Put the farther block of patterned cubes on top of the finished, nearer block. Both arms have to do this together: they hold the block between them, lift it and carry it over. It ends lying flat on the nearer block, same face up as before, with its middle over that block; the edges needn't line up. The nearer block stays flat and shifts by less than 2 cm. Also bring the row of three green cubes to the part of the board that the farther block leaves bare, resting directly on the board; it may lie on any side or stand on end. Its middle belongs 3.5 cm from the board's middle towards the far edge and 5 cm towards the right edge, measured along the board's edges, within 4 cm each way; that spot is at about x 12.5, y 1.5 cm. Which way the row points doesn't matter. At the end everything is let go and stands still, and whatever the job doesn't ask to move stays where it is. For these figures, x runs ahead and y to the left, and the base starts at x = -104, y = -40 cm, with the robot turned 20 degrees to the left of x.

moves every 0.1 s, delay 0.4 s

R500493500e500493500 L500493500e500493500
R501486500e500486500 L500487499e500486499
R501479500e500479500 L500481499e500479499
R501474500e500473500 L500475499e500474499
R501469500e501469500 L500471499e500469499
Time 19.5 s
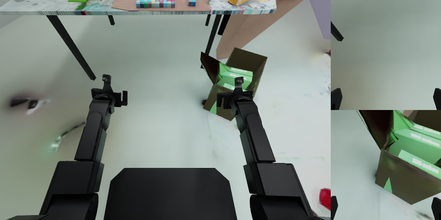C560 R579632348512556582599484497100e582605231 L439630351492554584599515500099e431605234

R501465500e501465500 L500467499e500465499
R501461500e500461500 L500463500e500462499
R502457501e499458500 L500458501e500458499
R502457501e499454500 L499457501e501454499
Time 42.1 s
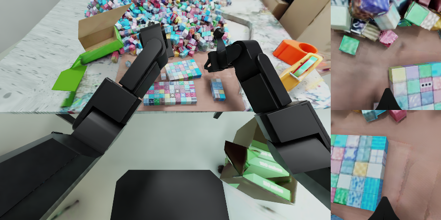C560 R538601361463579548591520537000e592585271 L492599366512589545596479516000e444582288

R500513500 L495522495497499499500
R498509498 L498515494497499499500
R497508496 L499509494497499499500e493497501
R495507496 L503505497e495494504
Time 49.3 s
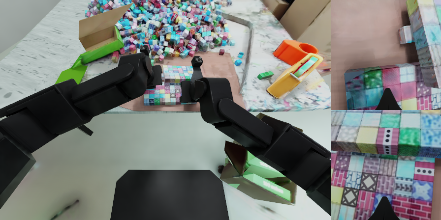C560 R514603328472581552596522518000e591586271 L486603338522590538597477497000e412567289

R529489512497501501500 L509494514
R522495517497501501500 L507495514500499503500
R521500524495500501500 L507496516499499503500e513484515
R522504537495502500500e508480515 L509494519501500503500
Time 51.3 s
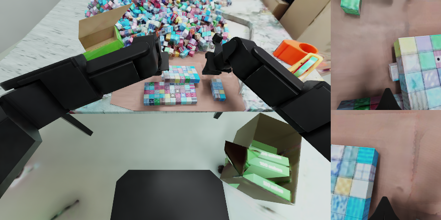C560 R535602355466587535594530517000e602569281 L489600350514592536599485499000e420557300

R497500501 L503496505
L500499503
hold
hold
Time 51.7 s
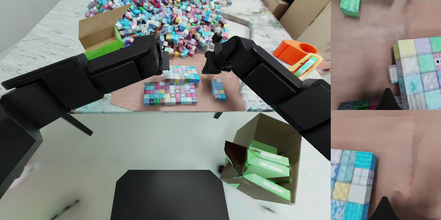C560 R535603355465587534594531517000e601569282 L490599351514592537599486499000e420557300

hold
hold
R498501500 L502501500
R496504499 L503503500
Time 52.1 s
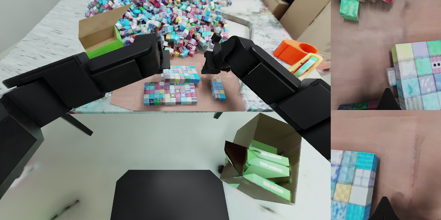C560 R534603356465587534594531517000e601569282 L490599352513592537599486499000e422556301

R492508498500499501500 L505506500
R490510497 L506510499499499500500
R489509496 L509508499
R489508495 L512509497
R487506495 L515508497
R483504494 L517508496
R479502493 L520507495
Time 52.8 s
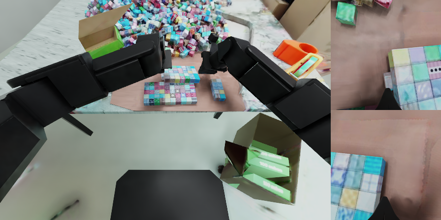C560 R530604356463587534593532518000e599570283 L492600353513592538599486500000e424557301

R475500492499497501500 L523505493498503499500
R475499491499495501500 L522502491498504499500
R474498490499494502500 L521500489498505499500
R474492490501494502500 L520495489500505498500
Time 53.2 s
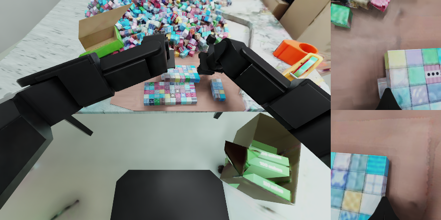C560 R530605357467587535594530514000e597570284 L494601355510591539599488504000e427557302

R474486490503494502500 L520489489501505497500
R474480490507493501500 L521484489506505496500
R475473492512493500500e499495504 L521481488510506495500
R475469491514492500500e501495503 L521481486511506493500
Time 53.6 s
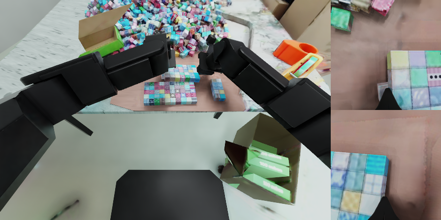C560 R530605357469588535595529512000e596570285 L494601356508592539599489506000e428557303

R476468490514491499500 L522483484511507492500
R476473489511492500500 L523486484507507493500
R475477488509491501500 L521488484505506494500
R475481489507492502500 L522489487504506495500e506512495
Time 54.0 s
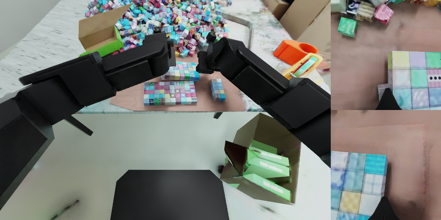C560 R530601358473586544596523514000e597569285 L493597357508586550599487506000e427558302

R476485489504492502500 L522493486501507496500e507511496
R476488488502492502500 L523495486499506496500
R476488489503493502500 L523493488500506496500
R477488490503493503500 L523493489500507496500
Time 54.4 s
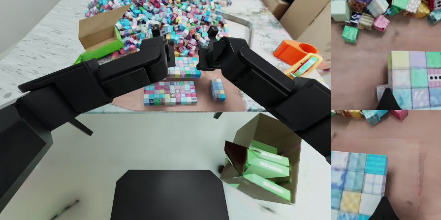C560 R530596358475582552597519517000e598568285 L493594356510581558599485504000e425560300

R477488490503493503500 L523493488500507496500
R476488489502493503500 L523493489500506496500
R476489489502492503500 L522493488500506496500
R476488490503492503500 L522493488500506496500
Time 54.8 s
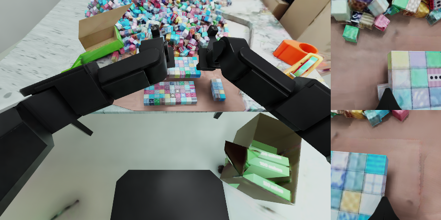C560 R530596357475582552597518517000e598568285 L493594356511581557599484504000e425562299

R474488485502493503500 L520493484501506496500
R472489480502493503500 L518493480501506496500
R466489470503492503500 L513494469500506496500
R462491461502492503500 L508495460500507497500
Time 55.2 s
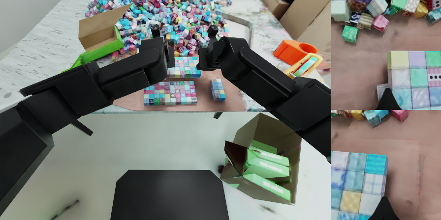C560 R530596358475582552597518517000e598568285 L493594356511581557599484503000e425562299

R458492454501492504500 L505496454499508497500
R457494453501492504500 L504497452499508497500e488512487
R462493465501491504500 L510495465500507497500e495513489
R464495467501491504500 L512500466498507496500
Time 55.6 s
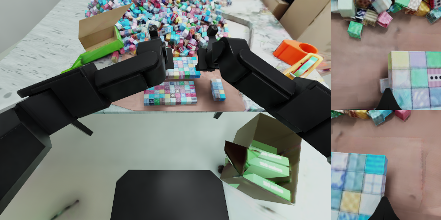C560 R528594353476581553597518517000e598569285 L491593350511580558599484505000e422563297

R465495467501493504500 L512497469500507496500
R463496465501492504500 L510497468500507496500
R464499469500491505500 L511501471499507496500
R467500473500492505500 L514501476499507496500
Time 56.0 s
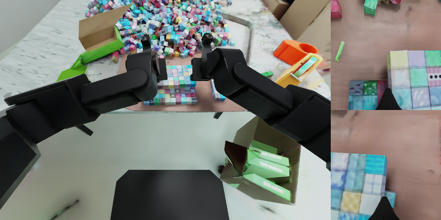C560 R523595343477581553597517517000e597571284 L486594341510581558599484505000e417565294

R469500475500492505500 L516502478499507496500
R469498478501492505500 L517499481500507496500
R471498480501492505500 L517499483500507496500
R471498481501492504500e489506501 L518499484500506496500e506516490
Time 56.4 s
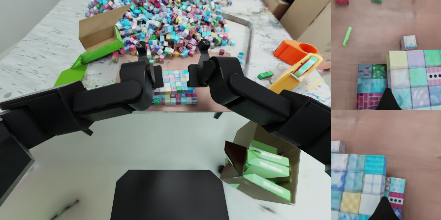C560 R520597337477582553597517517000e596573283 L483596334511581557599484504000e414566291

R471499481500493504500e489506501 L518500484499506496500e507518488
R473497482499493505500 L520501485498505495500
R473495485500493505500 L520498489499505496500
R474496486500493505500 L521498490499506496500
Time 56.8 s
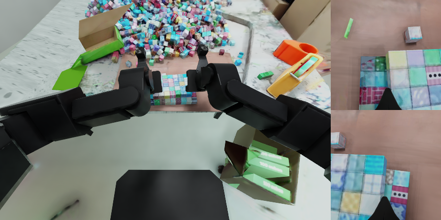C560 R519599336476581554597516518000e595574282 L482598333511580559599485503000e413569288

R474496486500493505500 L521498490499506496500
R474495485500493505500 L521497488499505496500
R475494486500493505500 L521496489499505496500
R475494485500493505500 L522496489499506496500
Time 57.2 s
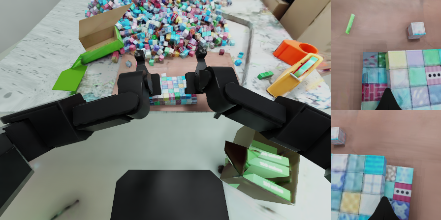C560 R519601335476581554597516518000e595574282 L482600332511581558599484503000e413572286

R475494485500494504500 L522495489499506496500
R475494485500494504500 L522495489499506496500
R475493486500493504500 L522495489499506496500
R475493486500493505500 L521495490499506496500
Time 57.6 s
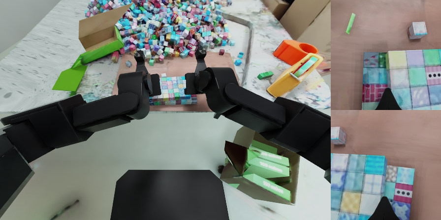C560 R518601335476581554597517518000e595575281 L482600332511581558599484503000e413572285

R475493486500493505500 L521495490500506496500
R476494486500493504500 L521496490499506496500
R477496486500493504500 L520498489499506496500
R481498488500493504500 L516499490499505496500
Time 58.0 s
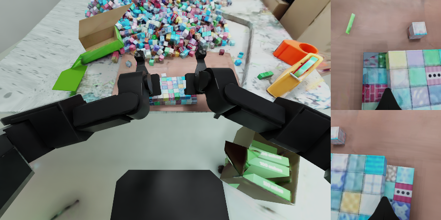C560 R519601335476581554597517518000e595575281 L482600332511581558599484503000e413572285

R485499489499493504500 L513501490498505496500
R493499491499494504500 L509500493498506496500
R500498495500495503500 L504498495498505496500e496510487
R506497495500497502500 L497495495499503497500e493507487
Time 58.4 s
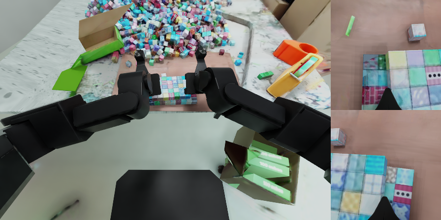C560 R518601336475581554597517519000e595575281 L482600332511580559599484503000e412573284

R512495496 L490494496
R518487496 L485484495
R525478497 L480476494
R528472500502502500514 L478470496501501499514
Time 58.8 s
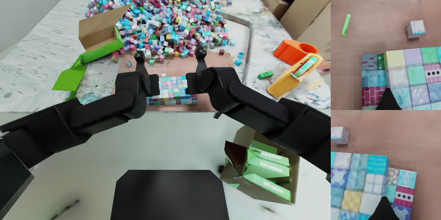C560 R518601336471580552595519523000e598575279 L482601332516581557598482499000e410575282

R528465504505504500505 L479463500502501499505
R526469506509508500505 L482470498503502499505
R525477505512511500500 L484478498504502499500
R523487503511512500507 L485486496503502499506
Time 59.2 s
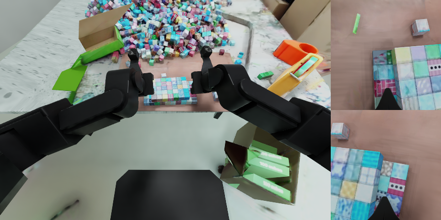C560 R524597334469581550595521524002e602573278 L476595331517581556598482497002e405572280

R524491502511513500505 L485489496503503499505e480489489
R524496500510513500505 L485491495502503499506e480489488
R524496500511513500500 L483489495503502501500
R524496500509514500506e499512487 L487489495503502499507
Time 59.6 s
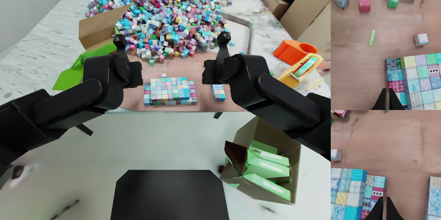C560 R532586338477572566597519513005e605570277 L470586332518579559598482495004e398566279

R523498500507515500500 L489492494502503499506
R522499502505516501506 L489495493501502500511
R519499504503516501505 L490496494501501500509
R521500506502517500507e487510501 L492495494501502499513
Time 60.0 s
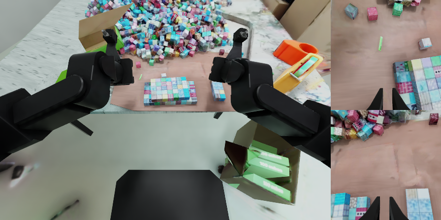C560 R541583341492560580598518496011e605573275 L465583333520576562598482491012e393563276

R522496509504517499505e485511501 L492497493500502499509
R522502508502519502506 L490496494501501500513
R525506505501519500500 L491496493501501500509
R524502508501518499506e483515496 L492496493501502499512
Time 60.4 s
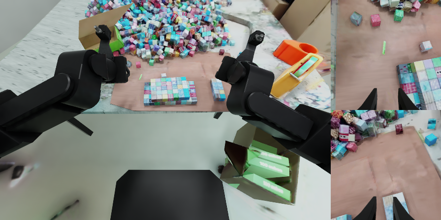C560 R550581342512554584595519474019e603575274 L463581333521574563598482488027e389562273

R523498510502518500505e474527488 L492496493501502499508
R525507506497519504507 L492497494500501500507
R527512503493518502505 L495498493
R529511503491519504506e444537479 L497498494
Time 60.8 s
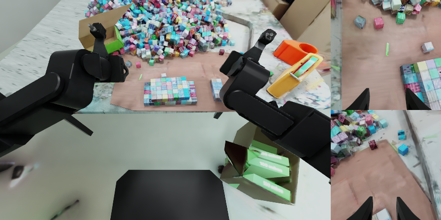C560 R559579346533549581585522453026e596579275 L460580333522573565597483486042e387562270

R527512503489518505500 L498498494
R528513503489518505507 L498499494
R530511504489517503505 L498499494
R530509505489517504506e454498512 L498499494
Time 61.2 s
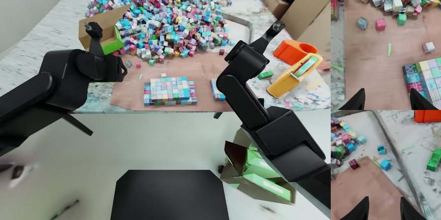C560 R568578350550553568571520433034e580590271 L458579333522572565597483485049e385561268

R528505507489516504500e457491519 L499499495
R524510506488514505500 L500499497
R526514506485512504500
R529516505484510502500e484484520
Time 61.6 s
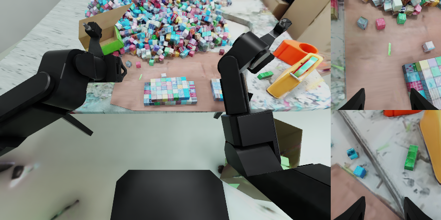C560 R579582351561564546553510416042e561595272 L458579332522572565597483485049e385561268

R520518505486507505500
R513516503488504504500
R516512501490503501500e493490510
R516510500492504501500e491489510
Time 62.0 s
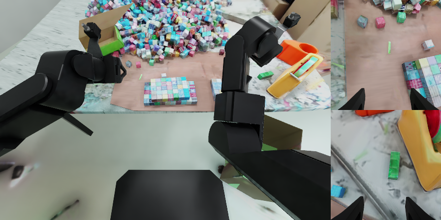C560 R590585354565573523538496407043e551591279 L458579331523572565597483485049e384561267

R509509501493504503500
R506508502493502502500
R509506500494502501500e492491507
R511503498496502500500e489492506
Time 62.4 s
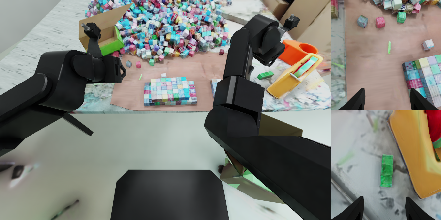C560 R595590355563577510534485407043e548586285 L458579331523572565597483485049e384561267

R505505499497503503500
R504505500496501500500
R507505500495501500500
R510503497497502500500e495494505
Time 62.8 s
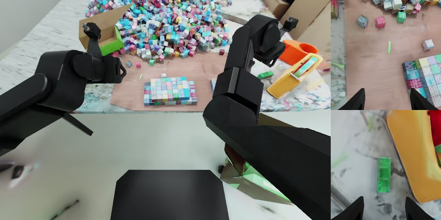C560 R597592356561579503532479407043e546583288 L458579331523572565597483485049e384561267

R509500498e494494504
R503500497
hold
R501499498
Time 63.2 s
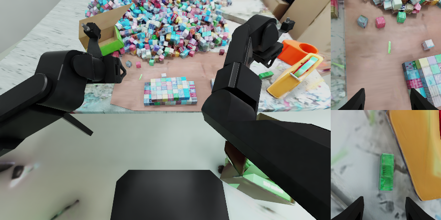C560 R598593357562579499532474409043e544581290 L458579331523572565597483485049e384561267

R502499497
R502499498
R502499498
R502499499
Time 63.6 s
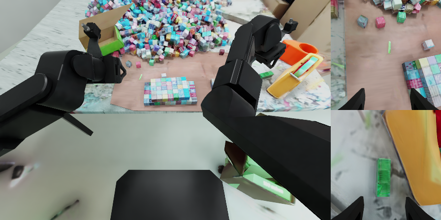C560 R598594357560580499531475408043e543580290 L458579331523572565597483485049e384561267

R501499499
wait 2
R506506498500501499500
R511512496500502499500
R515521495499502500500
R517528493498503501500e506503497
R519526490497503500500e507502498
R513522493498502501500
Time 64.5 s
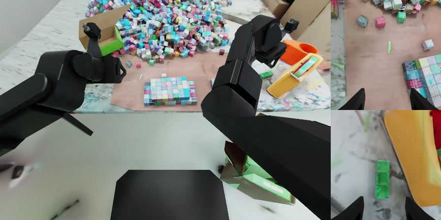C560 R599593357562579500530476408043e543580290 L458579331523573565597483485049e384561267

R509517496
R508517496
R508516495
R508513495
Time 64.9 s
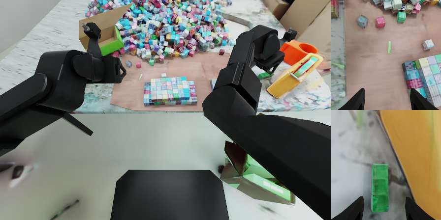C560 R603601356561579498528476407043e544581290 L458579331523573565597483485049e384561267

R508512495
R507513495
R507514495
R507515495
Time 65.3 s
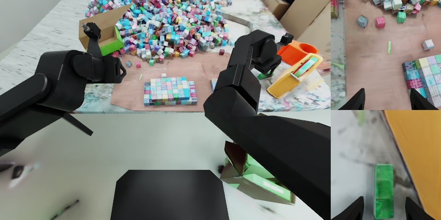C560 R603605356562579498528476407043e545582289 L458579331523573565597483485049e384561267

R508511495
R508508495
R508506495
R507505495
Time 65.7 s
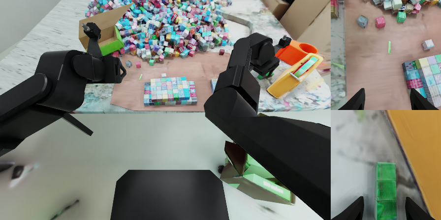C560 R603607356562579499528476407043e545582289 L458579331523573565597483485049e384561267

R507505495
R507505495
R506505496
R504504497
R503504497
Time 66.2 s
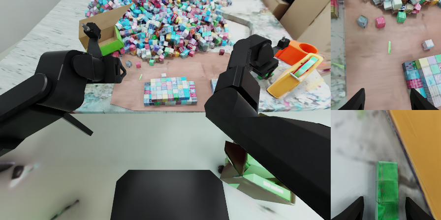C560 R604608356562579498528476407043e545582289 L458579331523573565597483485049e384561267

R503504497
R503504497498501501460
R503504497498501501460
R502503498499501500472
R499502499499500500486
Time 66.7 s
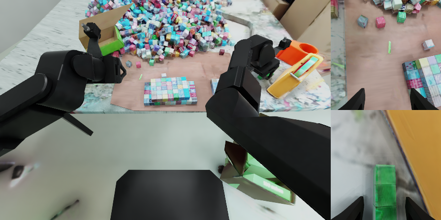C560 R605608356562579498528476407043e546582289 L458579331523573565597483485049e384561267

R495502500499499501483
R496502500499499501482
R496502500500500501482
R496497500
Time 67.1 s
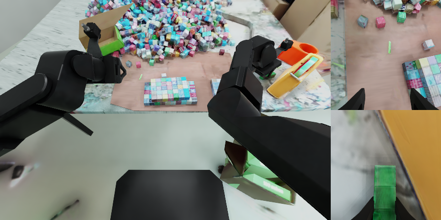C560 R606609355562578497526475407019e547582289 L458579331523573565597483485049e384561267

R496492500
R496480501
R497469502
R491460505503500498490
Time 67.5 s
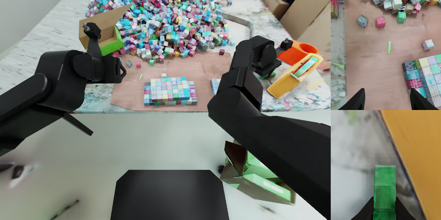C560 R606609355562578496527474407019e547582289 L458579331523573565597483485049e384561267

R484456506504500498490
R481461510505499498490
R485465511506499498490
R493473508505500498490e485489507
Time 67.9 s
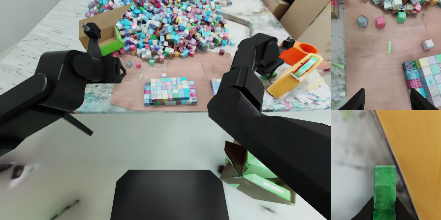C560 R606605352560580492526471408019e546582289 L458579331523573565597483485049e384561267

R497480506504500498490e488491506
R494485506504500501490
R496485505504500499490
R497485505504501499490
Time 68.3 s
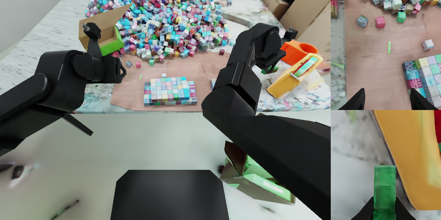C560 R602597353561579493527471408019e543581290 L458579331523573565597483485049e384561267

R496486505504500499490
R497488505
R498492502
R500496501
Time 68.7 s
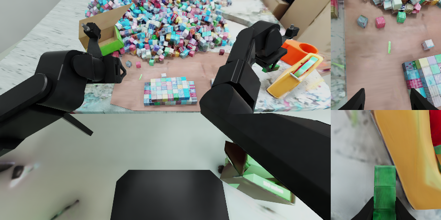C560 R601596354561579494527472408019e541580290 L458579331523573565597483485049e384561267

R500497501
R499498501
R499498501
hold
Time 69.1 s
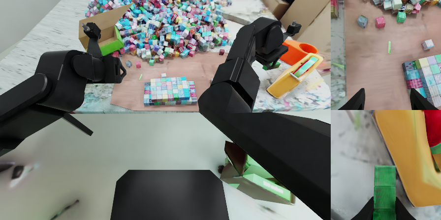C560 R600594355561579496527474407019e540579291 L458579331523573565597483485049e384561267

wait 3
R500498501e502499501
R498495505502498500490e504500500
R497490511505495499490e508502499
R496487515507493499490e512505497
R493485517508490498490e516507495
R491486517508487497490e521510492
R485486518508485496490e524511491
R475486520508482496490e524510491
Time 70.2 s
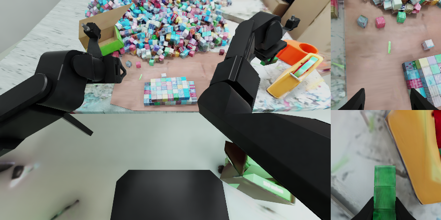C560 R595589361559580507535483408019e542579291 L458579331523573565597483485049e384561267

R463489520507478497490e523509491
R452495516505475497490e522510490
R445502510503473497490e522510489
R439509503500472498490e521509489
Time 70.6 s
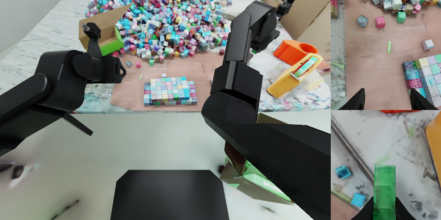C560 R584583372554578533556496417019e547582289 L458579331523573565597483485049e384561267

R437516494498473498490e520508489
R438522487496473498490e518508489
R442527480495475498490e517507489
R451529476494479499490e515507490
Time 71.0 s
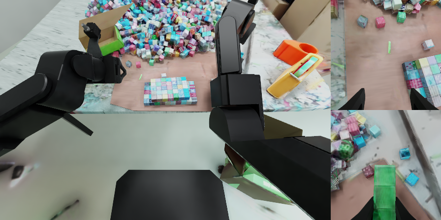C560 R556582378534576556584502446019e553584287 L458579331523573565597483485049e384561267

R463528476494482498490e513506491
R476523479495487498490e511505492
R490517485496493498490e510503494
R502512492498498498490e508502496
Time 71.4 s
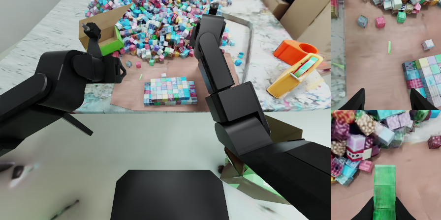C560 R528589373510579561598502481019e557586285 L458579331523573565597483485049e384561267

R509509496
R511509497
R510509497
R510509497
